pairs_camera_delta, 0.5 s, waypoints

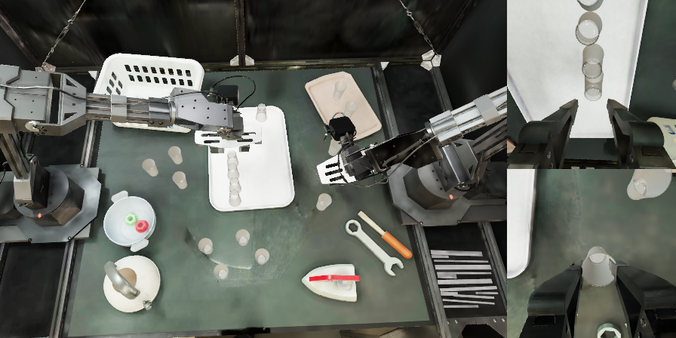R 199 15 854, -17 14 98, 95 -24 20, 32. L -55 -50 861, 3 18 98, -100 4 2, 46. Camera 842, 0 -41 -91

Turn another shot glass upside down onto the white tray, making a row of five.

R: position x=-41 y=-74 z=-56 rotation rx=-5.7 ry=-21.3 rz=+11.1 grip=-6 | L: position x=-64 y=-95 z=-94 rotation rx=+18.8 ry=+26.2 rz=+16.1 grip=+1
